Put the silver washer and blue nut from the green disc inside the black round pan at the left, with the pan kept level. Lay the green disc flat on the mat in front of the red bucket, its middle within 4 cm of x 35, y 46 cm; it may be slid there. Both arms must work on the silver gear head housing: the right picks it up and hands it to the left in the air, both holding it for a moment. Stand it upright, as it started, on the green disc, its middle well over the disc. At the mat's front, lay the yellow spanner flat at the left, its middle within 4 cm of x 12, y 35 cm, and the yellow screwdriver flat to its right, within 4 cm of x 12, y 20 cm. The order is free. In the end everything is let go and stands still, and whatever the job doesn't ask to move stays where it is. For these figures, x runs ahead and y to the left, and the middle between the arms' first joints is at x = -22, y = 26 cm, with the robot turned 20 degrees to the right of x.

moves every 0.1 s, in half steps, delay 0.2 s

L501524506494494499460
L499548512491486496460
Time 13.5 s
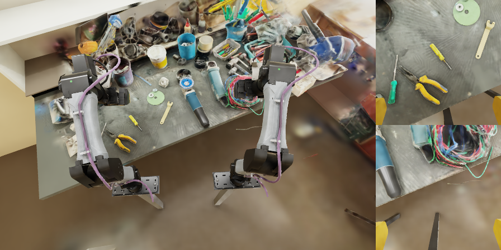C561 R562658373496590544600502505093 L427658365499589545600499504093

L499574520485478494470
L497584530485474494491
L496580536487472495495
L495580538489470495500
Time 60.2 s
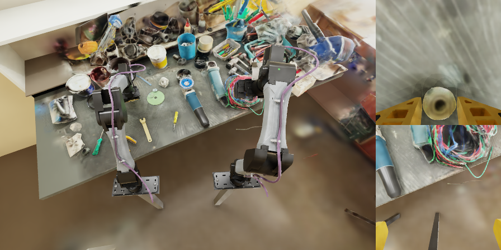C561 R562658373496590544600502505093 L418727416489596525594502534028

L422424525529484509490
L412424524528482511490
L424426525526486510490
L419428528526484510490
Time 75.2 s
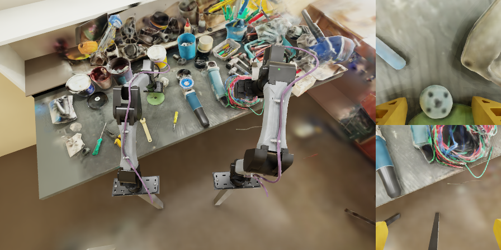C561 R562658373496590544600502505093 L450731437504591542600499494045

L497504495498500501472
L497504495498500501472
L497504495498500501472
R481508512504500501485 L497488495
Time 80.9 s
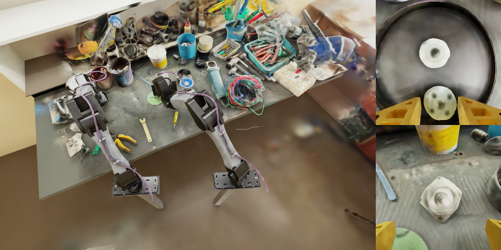C561 R464717435481547586597499522079 L373729412479590538586499550029

R503512523510504502500 L493484504505498503490
R503504523510504502500 L495484503
R503496523510504502500 L497486503
R505494522510504502500 L498486501
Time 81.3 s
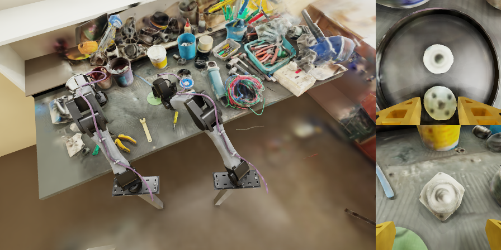C561 R463720436480546586597499522079 L371729413478589540586499551029

R505494522510504502500 L500488500
R505496522508504502500 L500488500
R506498520506504501500 L500488500
R505498514504504501500 L498486501
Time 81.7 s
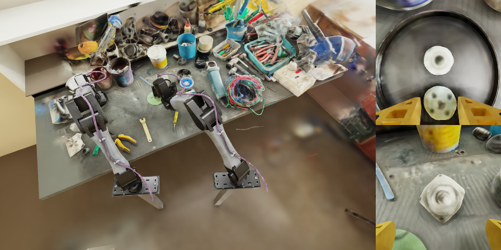C561 R463720437480545587597500522079 L371729413477589540586499551029

R503496505 L498486501
L498488501
L498490501
L500496500
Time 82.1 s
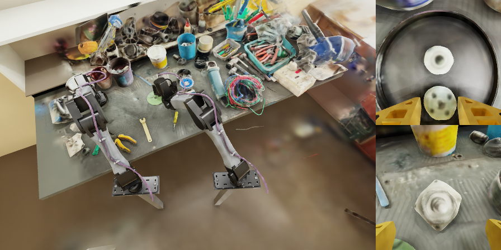C561 R464720439481543588598500521079 L371728413477589541586499551029

hold
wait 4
R495512505 L498508500
R495524511 L496514501
R494536515 L495520503
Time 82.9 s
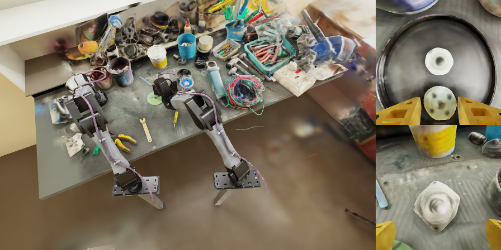C561 R464720439482543589598500520079 L371727413477588541586499551029

R496546516 L493526503
R498542518 L495528503
R498532524 L498528501
R500520527 L500530500497500497514
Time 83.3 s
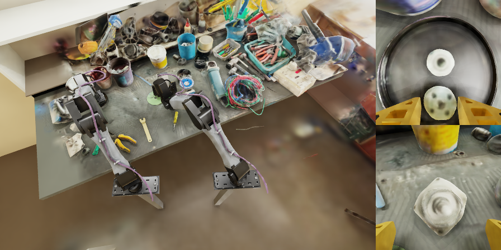C561 R463724441482543588598499520079 L371727413476588542586499551029

R501516529 L500532500497500497510
R502516527 L500532498497500497509
R500520525 L500532500
R501522515 L500520498
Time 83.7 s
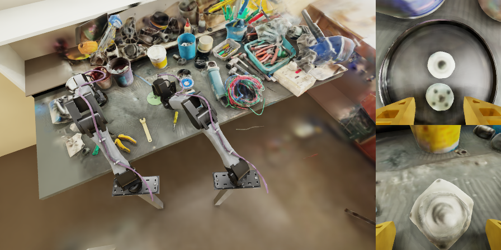C561 R462727445482542589598500519079 L370727413476587542586499552039

R503524505495496497500 L502508499
R504524499495496497500 L503494497
R505522497495496497500 L502480499
R505522497495496497500 L502472499
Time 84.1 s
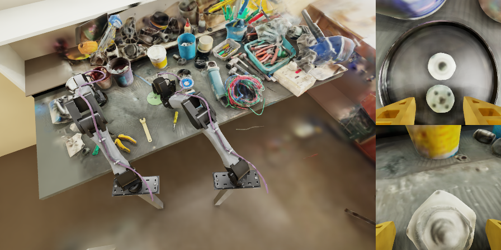C561 R461727448483540590598500519079 L370727414476587542586499552039

R505522497495496497500 L502466499
R503522497494496499500 L503472497
R503520497494496499500 L503470495
R501516496494498499500 L503466497
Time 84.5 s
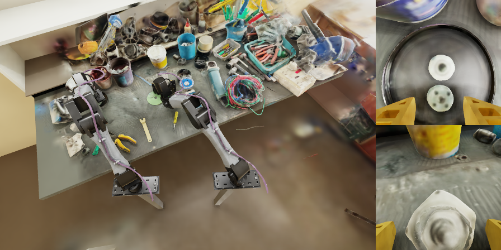C561 R461727448482540590598500519079 L370725414476588542586499552039

R501512496 L502458499
R501510496 L502456500
R501508496 L502458499
R501506496 L502462499
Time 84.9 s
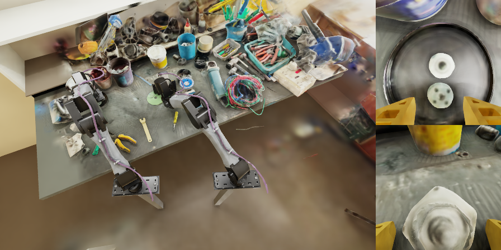C561 R461728448481541589598500521079 L370725414476588541586499552039

R500504498 L502464499
L502464499
L502464500
L500462500
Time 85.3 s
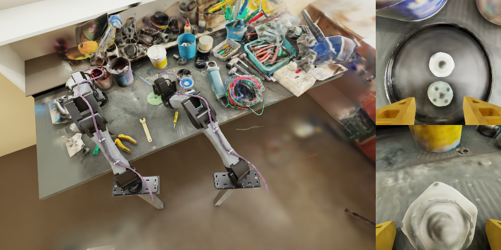C561 R462729447481543588598500521079 L370724413477589540586499552039

L500466502
L500472500
L502482500
L502494499
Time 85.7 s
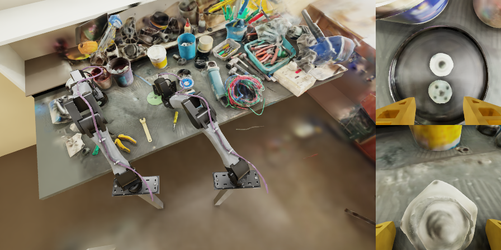C561 R462730447482543588598499521079 L370721413477589540586499552039

hold
L500504500
hold
hold
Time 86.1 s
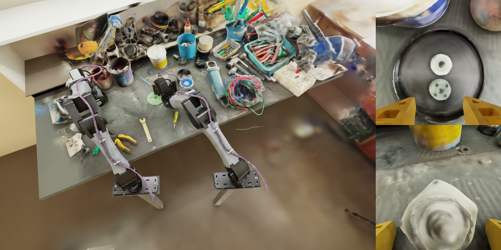C561 R462730447482543588598499521079 L370719413477588541586499552039

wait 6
R500498500502500500460
R500498500502500500460
R502498500502500500460
R502498500502500500460
R502498500502500500460
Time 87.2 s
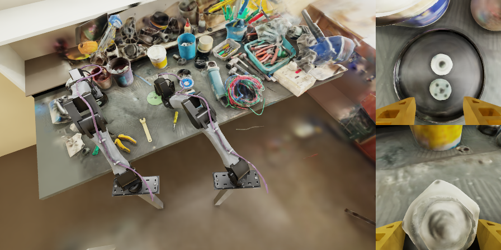C561 R462730447481543588598500521061 L370719413477588541586499552039

R502480500
R502462500
R500434492502496500490 L510482502500502500540
R497406485502492500490 L519460505500504500540
R499382471500484500490 L545460509498514500536
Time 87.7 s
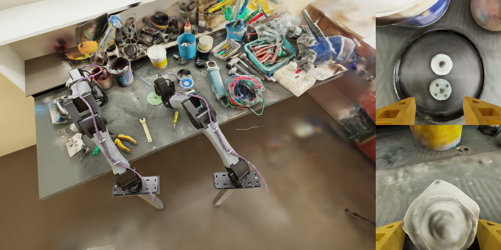C561 R462730447481543588598500521061 L370719413477588541586499552048

R495356462502476500490 L571464513496522501516
R489358475507480504490 L566474507496520501508
R484336480514478510490 L582484511494528501500
R483352492518482512490 L561494502494522499500
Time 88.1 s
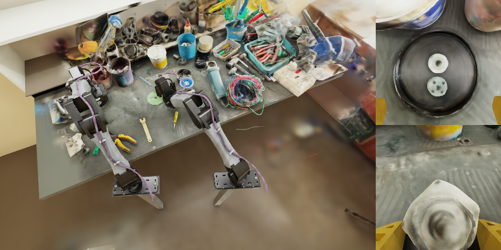C561 R463728442479550584597497526061 L373716414477588541587499550093

R495360478516476510490 L575502497490526498500
R503358470516468512490 L593506497488532497500
R510356465516464512490 L611508499489538495500
R504354484519472515490 L593506499491532496500
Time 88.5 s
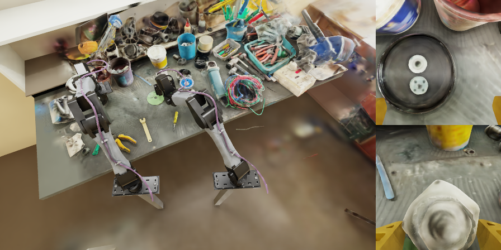C561 R463721438472551581594497534061 L379713417479588542591501542093

R493356503525482518490 L563506492493522494500
R497368493523476518490 L566506491491524494500
R507380477521468515490 L590506494489532495500
R518376469521464515490 L606506496489538495500
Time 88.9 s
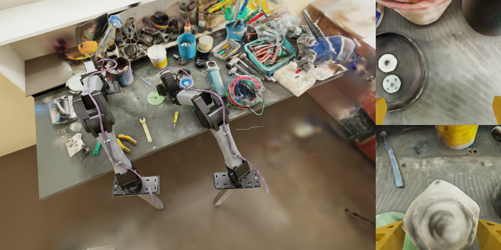C561 R465717434464553577590499543061 L389714419484589542595502531093

R521364474526460521490 L625506501489544493500
R504356491530468521490 L598504494491534494500
R501358488532466522490 L594506491489532493500
R511364488532466522490 L593508489489532493500
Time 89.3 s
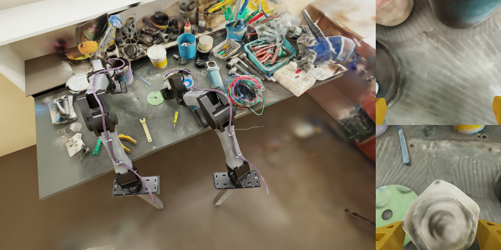C561 R471718427454558568584502555061 L400714421489590542598504518093

R523372479530462519490 L607506492487538495500
R528372476528460519490 L622506498487544493500
R530374478530462519490 L621504500487544493500
R532378477530462519490 L616500503489544493500
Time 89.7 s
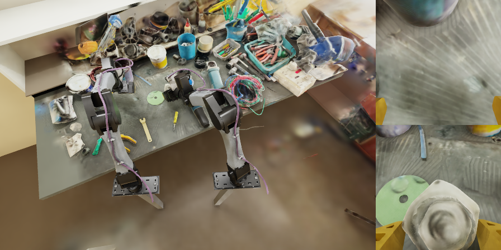C561 R473715422442556559574505567061 L411714422494592539600504505093

R537382476531460518490 L612504504489542493500
R537384476531460518490 L611516501487542495500
R535388473529462515490 L613526498483542494500
R538394470528462513490 L616536496481544493500
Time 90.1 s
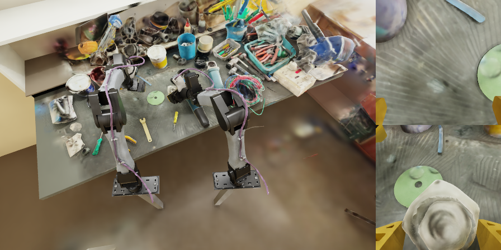C561 R478712416430553548561509578061 L426711424501592539599504487093

R536400467526462512490 L612542494479542495500
R525410465524464512490 L607550490479540495500
R510420457520466511490 L593552487479534495500
R498428454516468510490 L582554484479530495500
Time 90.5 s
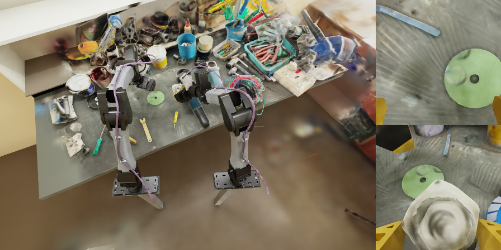C561 R486707415424549542552507585061 L440710427507593537595505469093

R496428458516472512490 L570552484481526493500
R500426465516476512490 L559548483483522494500
R501424471516480512490 L549550483485518494500
R500424475516484512490 L541550483485514494500
